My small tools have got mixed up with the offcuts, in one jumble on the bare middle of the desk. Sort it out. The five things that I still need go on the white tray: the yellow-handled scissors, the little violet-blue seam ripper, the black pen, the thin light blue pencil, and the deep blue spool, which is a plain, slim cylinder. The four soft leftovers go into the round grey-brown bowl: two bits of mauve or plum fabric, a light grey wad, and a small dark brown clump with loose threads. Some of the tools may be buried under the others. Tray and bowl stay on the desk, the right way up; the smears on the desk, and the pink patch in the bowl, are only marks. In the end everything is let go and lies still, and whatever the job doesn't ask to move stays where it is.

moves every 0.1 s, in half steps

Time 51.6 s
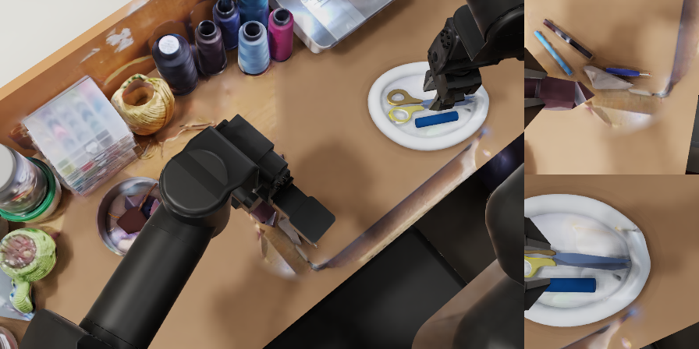C575 R575728345500600500520500402028e631625356 L498721299501600500433501425018e460650226

R473500473500520500494 L480492497
R460502461499522501500 L469488494
R455502455499522501500 L462486493500502503490
R452504452499524501500 L458486492
R452504452500524500500 L456486493
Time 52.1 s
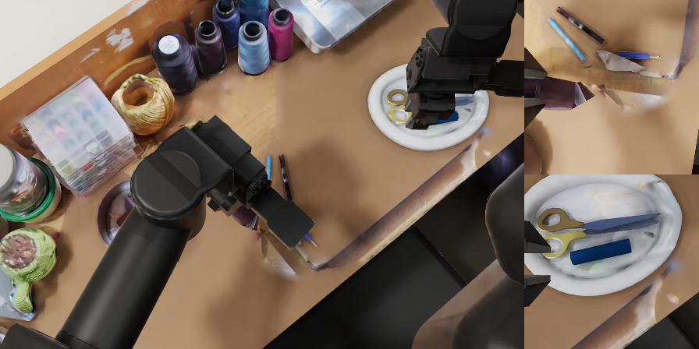C575 R566728336499600500499500400022e624631356 L491718298500600500432500427018e457646223

R455504449499522499500 L455486492
R455502449500522500500 L453488493500500500490
R455504452500524500500 L453490493
R456504448497522500500 L452490492500502500490
R456504448499522499500 L453492490
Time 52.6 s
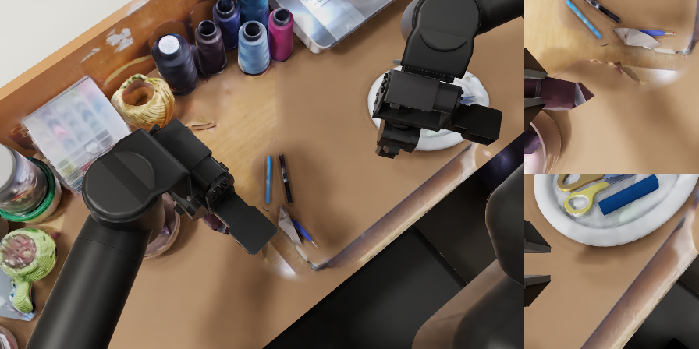C575 R552727323499600501475500403022e614639354 L479715295501600500431501428018e454641219

R457504446499522499500 L452494492
R457504446497522500500e473542479 L452496492
R456504448499524499500e474544475 L452496492500500503490
R453504445499524501500 L453496490
R453502445499522501500 L453498490500502500490
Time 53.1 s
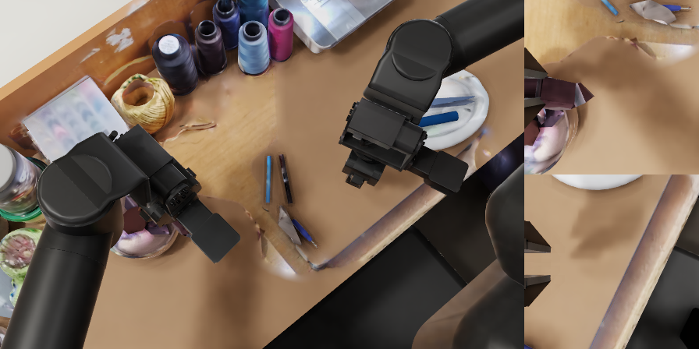C575 R540727310499600501455501411022e606648349 L468714293500600500430500429018e452637217

R456502445499522499500 L452498492
R453502445497524500500 L450498490
R455502446497524500500 L452500492
R457502449499522499500 L455500492
R473502465500512500500 L470500496
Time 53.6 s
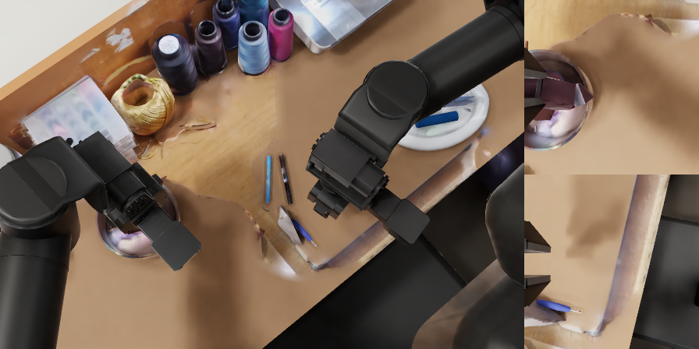C575 R528727298500600501438500421022e597656343 L457714290501600500430501429018e451635216

R479502473499510501500 L476500496499502501490e503506500
R477502475500514500500 L477500494e503506500
R476500470500512500500 L482504496
R480502475499510499500 L486504497
R490502487 L490502499
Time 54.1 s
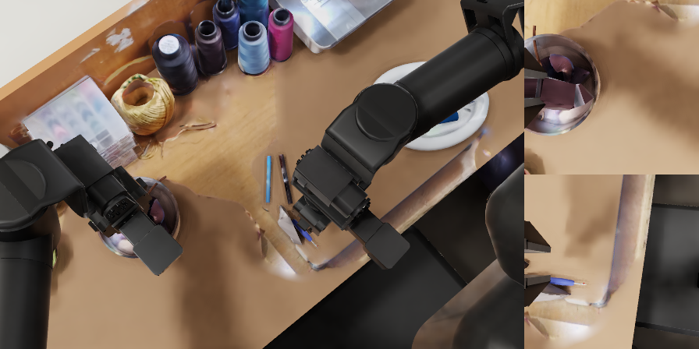C575 R523727292500600500431500428022e593659338 L451714289500600500429500430018e451635216

R493502490500506500500 L493500501
R491502489500508500500 L493500501
R490502487499506501500e486496500 L493502501
R490502490500506500500e486492503 L494502500
R489500489499506501500 L494500500
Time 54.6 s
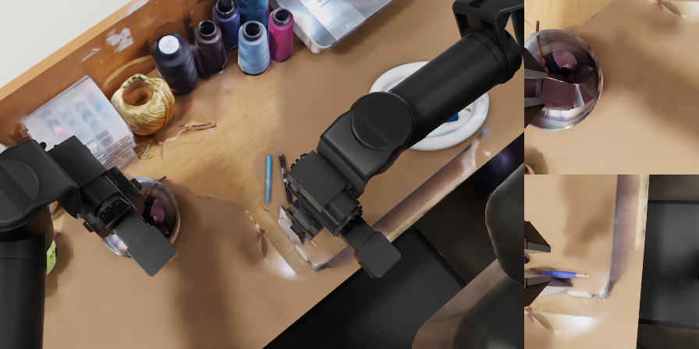C575 R521727291500600501427501432022e591659338 L450714289500600500429500430018e451635217

R491502486 L494500500
R493504487499506501500 L493500499
R493502490 L494502500
R499502493e492494503
R500502497e492492506
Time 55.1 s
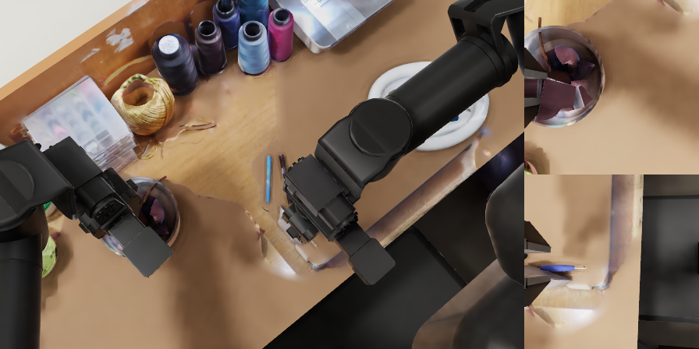C575 R520727289500600501424501435022e590659337 L449714289500600500429500429018e451635217

R497502497
R497502494
R497502494
R499502496
hold
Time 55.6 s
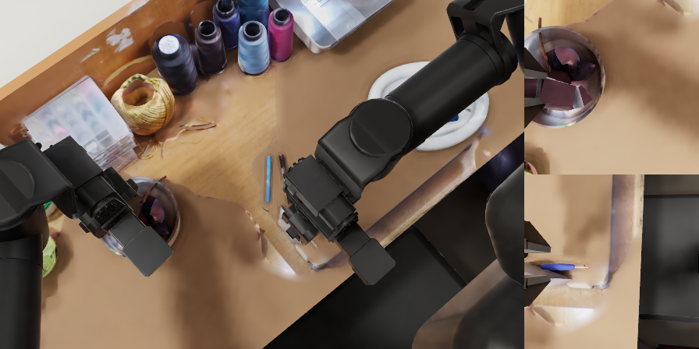C575 R520727289499600501425500434022e589659337 L449714289500600500429500430018e451635217

hold
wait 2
R501518496500504500500 L500514500
R503534494500510500500 L500528500
R508554491500510497500 L503544497
R507562493500506497500 L503554494
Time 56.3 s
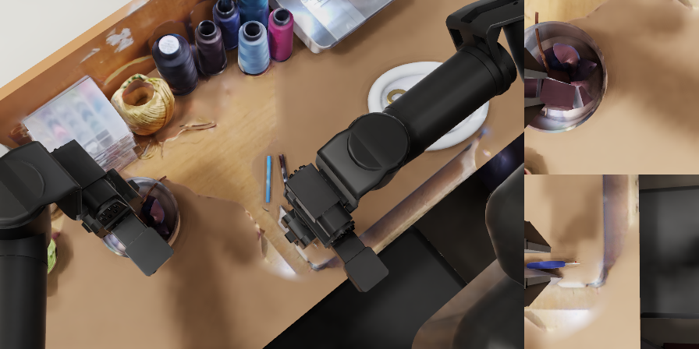C575 R520735288499600500421500439022e590661335 L448719290500600501429500430018e452636218

R507554496 L504548493
R504542499 L504538493
R504524499500500500478 L504520496500502500514
R506514500500500500478 L503510494499502499513
R514510503500500497489 L503504494499500499510
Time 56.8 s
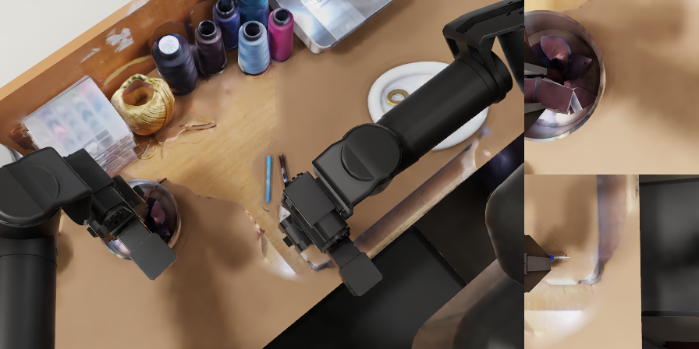C575 R518740287498600500421498439000e589663333 L448725289500600501428500430027e453639220

R516508504 L503502497
R514492503 L503492497
R511478503 L503484497
R510456507503496497500 L510482499500500500520
R506438511503492500500 L521480501500502500520
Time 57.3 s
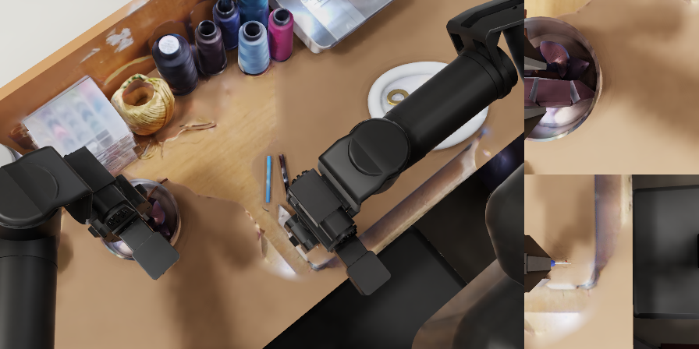C575 R521734287499600500422499437000e591661335 L450723289500600500428500430041e453638219

R517446531503486500500 L535490501500504500513
R531462548501480499500 L542500500500506500500
R540482562503480497500 L548506497500506500500
R537492562503478500500 L548506497500506500500
R538496561501478501500 L551506497499506499500
